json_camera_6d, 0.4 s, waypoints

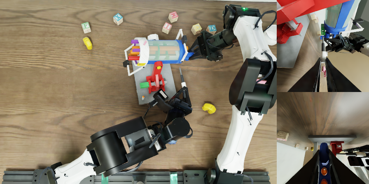R 196 -137 865, -67 29 68, 13 95 -28, 20. L 162 -5 824, 35 -84 42, 27 -34 -90, 13. Camera 856, 4 -31 -95
{"right": {"position": [0.196, -0.137, 0.865], "rotation": [0.727, 0.103, 0.679, 0.128, 0.951, -0.281], "gripper": 0.020}, "left": {"position": [0.162, -0.005, 0.824], "rotation": [-0.896, -0.430, -0.112, 0.275, -0.337, -0.900], "gripper": 0.013}}

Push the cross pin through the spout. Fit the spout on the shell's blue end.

{"right": {"position": [0.189, -0.137, 0.863], "rotation": [0.728, 0.109, 0.677, 0.128, 0.948, -0.291], "gripper": 0.000}, "left": {"position": [0.162, -0.006, 0.824], "rotation": [-0.895, -0.432, -0.112, 0.276, -0.337, -0.900], "gripper": 0.000}}
